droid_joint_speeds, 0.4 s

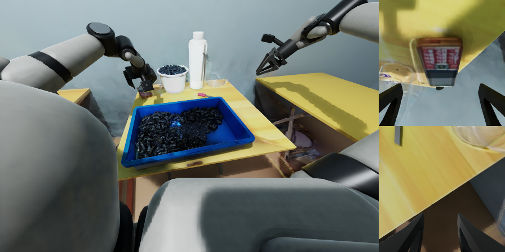R joints 34 146 61 -74 80 25 -80, 607 -273 627, 22 53 -82, 92 -40 -1, 36. L joints -61 57 -33 -93 -38 -40 -82, 598 300 568, 40 24 -88, -52 85 0, 83. Torso joints 80. Base. Camera 63 60 806, 70 0 -71, 0 -100 0

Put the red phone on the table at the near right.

[0.00, 0.00, -0.01, 0.01, 0.00, -0.02, 0.00, 0.58, 0.00, 0.00, 0.00, 0.02, 0.00, 0.00, 0.01, 0.09, 0.000, 0.000, 0.000, 0.000]
